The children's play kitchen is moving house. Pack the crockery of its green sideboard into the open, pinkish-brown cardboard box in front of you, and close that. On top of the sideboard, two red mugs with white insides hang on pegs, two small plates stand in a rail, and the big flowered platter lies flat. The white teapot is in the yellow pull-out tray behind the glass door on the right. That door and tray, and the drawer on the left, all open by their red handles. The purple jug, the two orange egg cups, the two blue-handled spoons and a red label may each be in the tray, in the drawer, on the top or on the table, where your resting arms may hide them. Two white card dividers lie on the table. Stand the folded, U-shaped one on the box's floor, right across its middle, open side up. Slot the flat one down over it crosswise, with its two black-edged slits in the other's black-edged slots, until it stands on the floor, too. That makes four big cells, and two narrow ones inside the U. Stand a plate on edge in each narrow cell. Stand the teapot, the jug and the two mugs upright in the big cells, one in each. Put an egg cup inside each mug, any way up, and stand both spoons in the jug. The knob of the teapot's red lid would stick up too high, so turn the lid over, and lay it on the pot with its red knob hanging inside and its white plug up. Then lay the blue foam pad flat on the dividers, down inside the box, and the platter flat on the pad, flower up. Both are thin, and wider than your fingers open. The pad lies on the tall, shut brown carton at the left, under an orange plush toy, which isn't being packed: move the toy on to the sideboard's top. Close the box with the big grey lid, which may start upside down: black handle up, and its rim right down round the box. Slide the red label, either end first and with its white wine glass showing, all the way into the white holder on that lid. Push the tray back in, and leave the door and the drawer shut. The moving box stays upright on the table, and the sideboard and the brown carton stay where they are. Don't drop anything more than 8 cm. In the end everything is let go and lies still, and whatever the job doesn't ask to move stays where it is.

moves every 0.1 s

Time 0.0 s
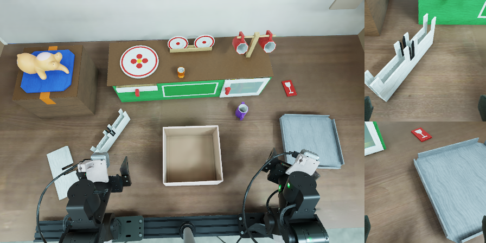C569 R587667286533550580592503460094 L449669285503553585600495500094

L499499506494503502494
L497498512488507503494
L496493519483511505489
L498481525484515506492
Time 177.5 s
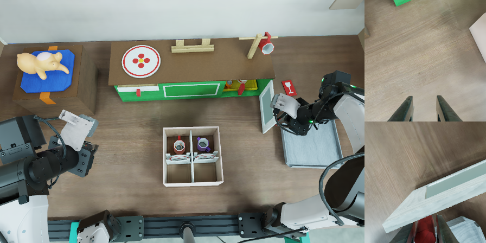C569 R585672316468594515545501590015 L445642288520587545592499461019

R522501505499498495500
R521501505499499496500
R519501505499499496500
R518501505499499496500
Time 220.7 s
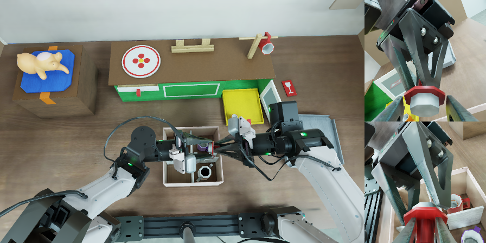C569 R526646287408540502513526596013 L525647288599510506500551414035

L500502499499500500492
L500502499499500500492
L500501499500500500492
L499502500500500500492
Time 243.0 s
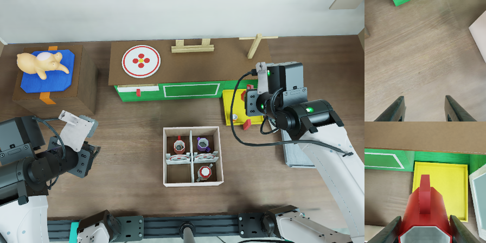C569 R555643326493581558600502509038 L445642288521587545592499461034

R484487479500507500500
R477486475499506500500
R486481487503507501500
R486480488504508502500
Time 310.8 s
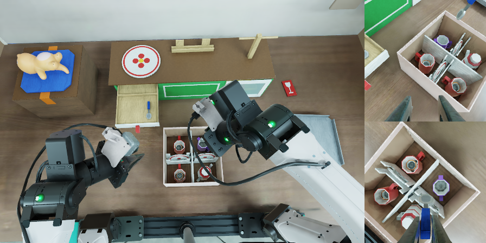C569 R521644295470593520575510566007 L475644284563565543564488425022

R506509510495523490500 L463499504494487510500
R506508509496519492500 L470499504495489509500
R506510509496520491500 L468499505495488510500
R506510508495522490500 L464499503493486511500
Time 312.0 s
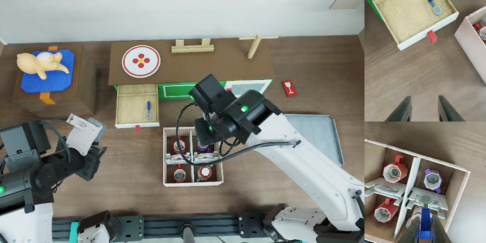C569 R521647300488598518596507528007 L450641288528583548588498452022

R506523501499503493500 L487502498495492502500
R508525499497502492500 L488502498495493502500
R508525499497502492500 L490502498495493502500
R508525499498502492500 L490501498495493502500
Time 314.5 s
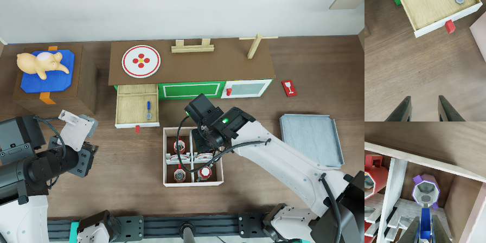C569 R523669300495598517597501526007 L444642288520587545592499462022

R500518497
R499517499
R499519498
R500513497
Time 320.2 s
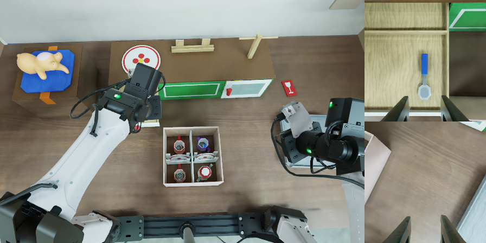C569 R570644295479589540590502544022 L476656322499591541600499504027

R505486500506496501500
R502487501506497501500
R500489501505497501500
R499490501504498501500
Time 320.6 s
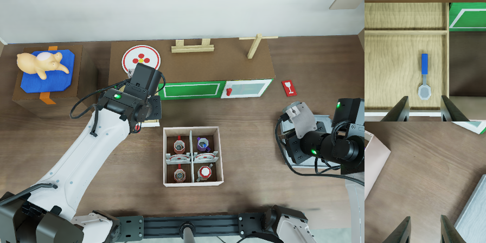C569 R571642295478588541589501546022 L476656322499591541600499504027

R499491501504499501500
R499492501504499501500
R499492501504499501500
R499492501504500501500
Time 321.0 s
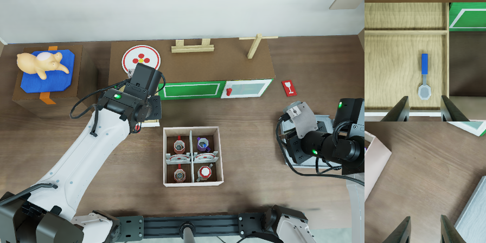C569 R571642295477588542588501547022 L476656322499591541600499504027

R499494501
R500496501
hold
hold
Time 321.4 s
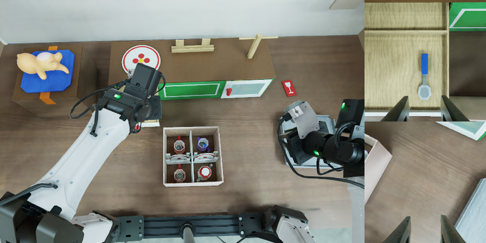C569 R571640295476587544588500547022 L476656322499591541600499504027

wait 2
L500510505
L500519508
L500524507499501500500
L498522504497501500500
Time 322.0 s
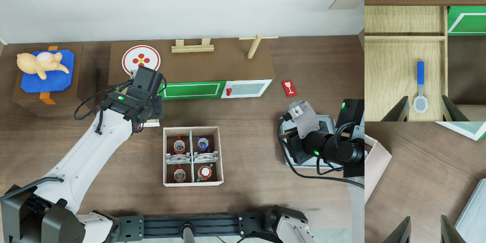C569 R571640295476586544588500547023 L477660324500590543600498504027

L497518504
L498515505
L499515504
L499515503498502500500
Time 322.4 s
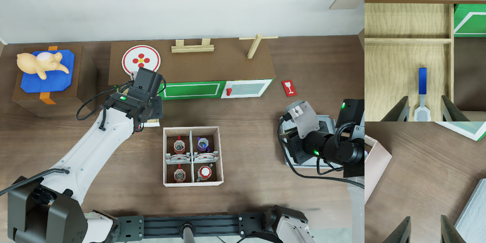C569 R571640295476586544588500547023 L477664326500590543600498504027

L500514503
L500513503498502500500
L499513503497502500500
L499512502497501500500
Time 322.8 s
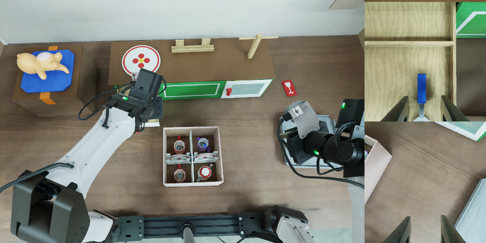C569 R571640295476586544588500547023 L477667327500590543600498504027

L499509501
L500507500
L500505500
L500505500
L500505500
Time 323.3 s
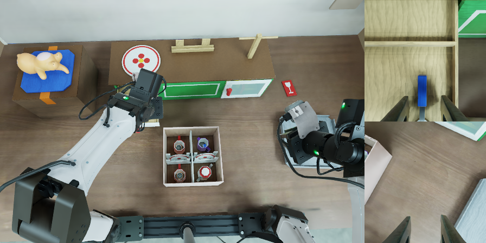C569 R571640295476586544588500547023 L477668327500590543600499504027

L500505500
L500504500
hold
hold
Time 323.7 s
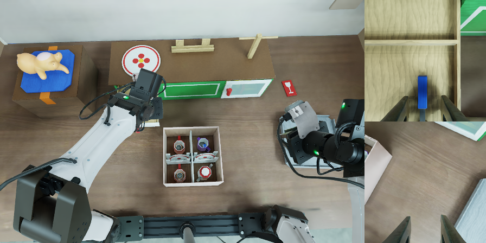C569 R571640295476586544588500547023 L476669327500591542600498503027

hold
hold
L500500501500500500495
L499500500500500500495
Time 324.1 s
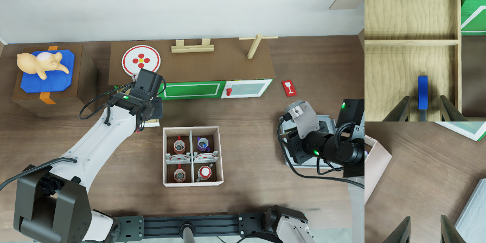C569 R571640295476586544588500547023 L476669327500591541600499503024

L500499501500500500494
L500499500501500500494
L500499500501500500494
L500499500500500500494
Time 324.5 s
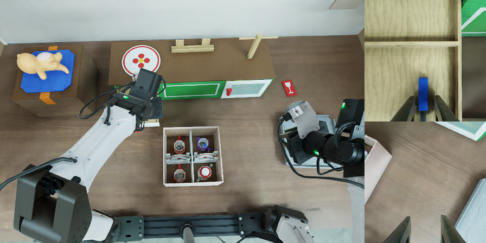C569 R571640295476586544588500547023 L476669328500591542600499503015

L500499499500500500494
L500499499500500500495
L500499499500500500495
L500499499500500500495
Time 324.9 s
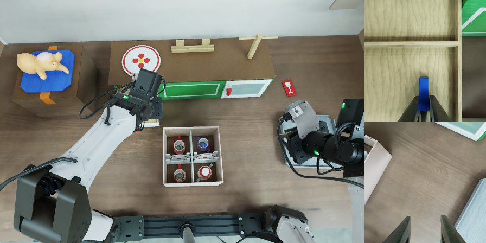C569 R571640295476586544588500547023 L476669328500591542600499503007

L500499499500500500495
L500499500500500500495
L500499500500500500495
L500499500500500500507
hold
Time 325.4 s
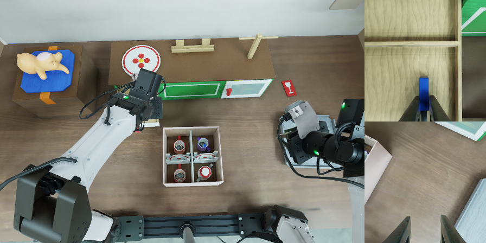C569 R571640295476586544588500547023 L476669328500591542600499503007

hold
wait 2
R489498499493502503500 L500489500503500499500
R478495498487505507500 L500477500506500497500
R469493498482508511500 L500466496509503498500
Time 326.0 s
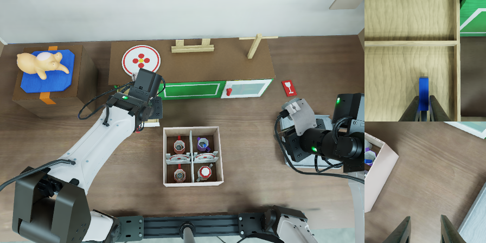C569 R567639295473589538589507546023 L476667327501590543600497503007

R466493497479511512500 L499457492512505500500
R464491497478513513506 L495463480514510504500
R462490498478514513506 L492473470516514507500
R460489498478514513500 L493480465518516509500
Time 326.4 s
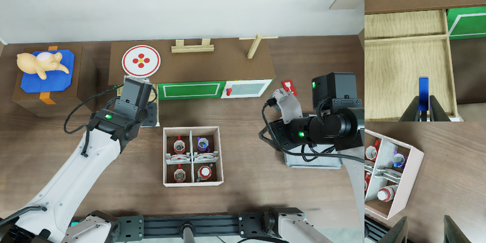C569 R556635295466592521591526533028 L474656320505583556600498493007

R458488497477514514500 L497481465520517511500
R457488496477513515500 L501483464520517512500
R455487496477513515500 L503485465520517512500
R455487495476513515505 L506486466520516512500
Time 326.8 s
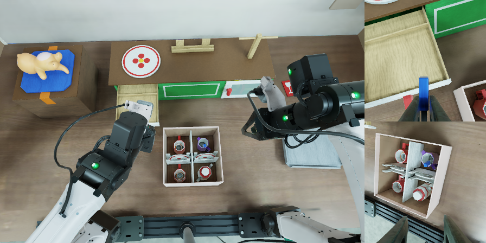C569 R544631296456590507589542516029 L476651307512570570596510474007

R455487494475513516505 L509487467520515512500
R456489494475512516505 L512488470520514512500
R456489493475512516500 L513489472520513511500
R458491492474511515500 L515489476520512511500
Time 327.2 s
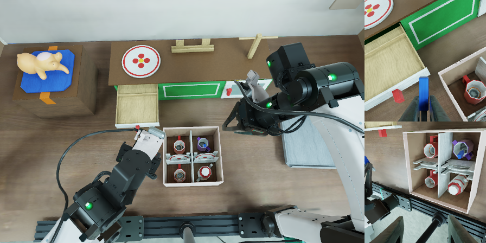C569 R532628296444583494583556494035 L482648295523556580587525458007

R460491491474511515500 L516489478521511511500
R463494490474511515500 L517489483521510511500
R465495490474510515500 L517490486521509510500
R474497491480507512500 L508493494515504508500
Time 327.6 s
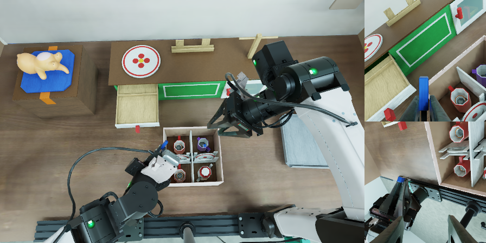C569 R522626295432572485573563473035 L491644288534540585577540451007

R478503490479506511500 L508495497514504509500
R480507490480505510500 L511494499514505508500
R481509489480505509500 L514495498513507508500
R485507490483503507500 L508500499509504508500
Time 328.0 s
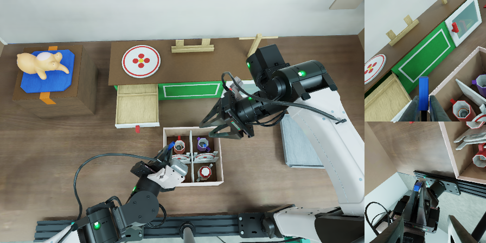C569 R518627294425563481565565460035 L495641287539529587572549451007

R488508489487501504500 L507501501507504508500
R489509490491500502500 L508500502507504506500
R490511490493499501500 L510499502507504505500
R491510490494499500500 L510502501505504505500
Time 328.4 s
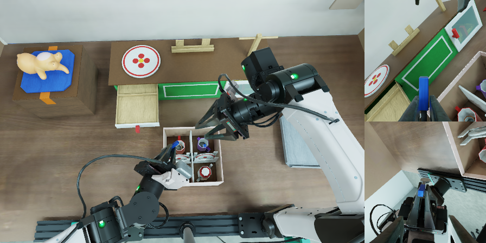C569 R515628294423561480563564456035 L498640288540524588568556453007

R492509490495499500500 L510502501505505505500
R493509490495498500500 L510501500505505505500
R494509489495498500500 L510501500505505504500
R495508490496498500500 L507503499503504503500
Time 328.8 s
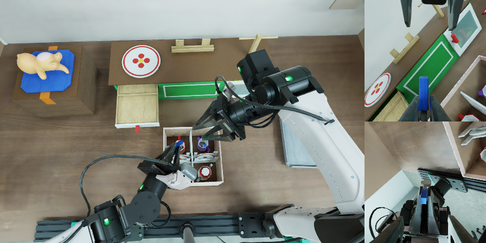C569 R514630294423561479563564455035 L500639289543521588565561454007

R496507490496499500500 L505504499501503503500
R497505491496499500500 L504503499
R498505490496498500500 L503502499
R498504490497498500500 L503501499
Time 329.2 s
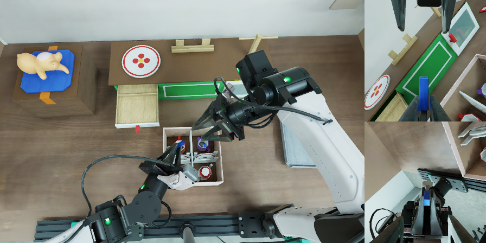C569 R513630294423561479563563454035 L501640288544521587563562453007

R498504490497498500500 L502501499
R498502492 L502501499
R499500495
R499499496
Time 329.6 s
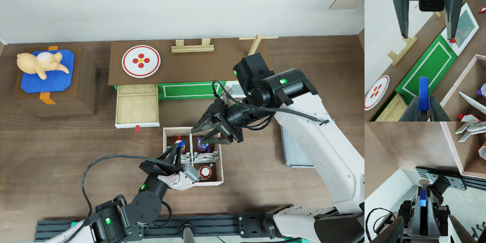C569 R513632292424561477564562454035 L501640288544521587563562453007

R500499498
R500498498
hold
hold
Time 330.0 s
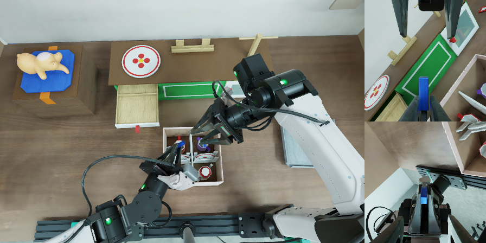C569 R513631292424560477563562454035 L501640288544521587562562453007

hold
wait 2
R492505498
R486509496500499500500
R484511495498498500500
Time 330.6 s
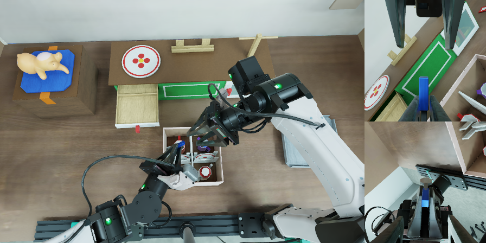C569 R510633290424560475564563456035 L501640288544521587562562453007

R491508497
R492508499
R492509500
R492509499
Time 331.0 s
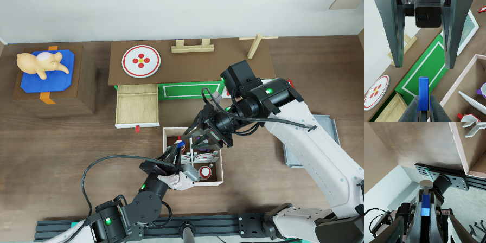C569 R507635289424559474564563456035 L501640288544521587562562453007

R493508499
R493507499
R493507499
R494506499
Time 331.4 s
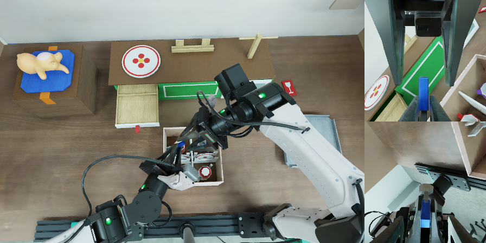C569 R504637288424559473564563455035 L501640288544521587562562453007

R497505500
R499503501
R500502502
R500502503
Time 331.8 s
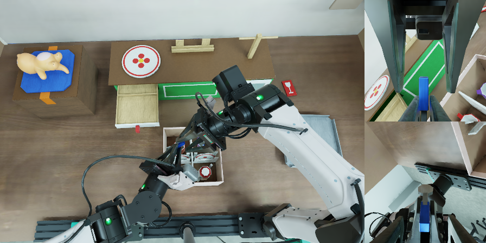C569 R504637288424559473564562454035 L501640288544521587562562453007

R500502503
R500502503
R501502502
R501502501
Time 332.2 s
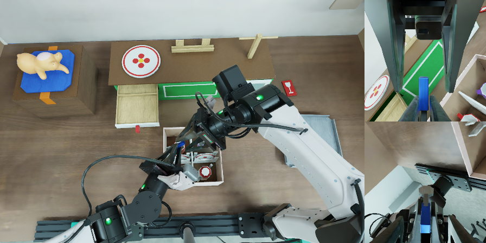C569 R504637288424559474564562454035 L501640288544521587562562453007

hold
hold
hold
hold
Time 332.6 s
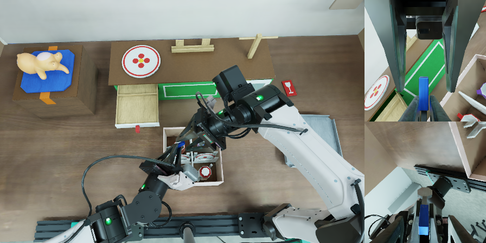C569 R504638288424560474564562455035 L501640288544521587562562453007

R500500500500500500495
R500500500500500500495
R500500500500500500494
R500499500500500500494
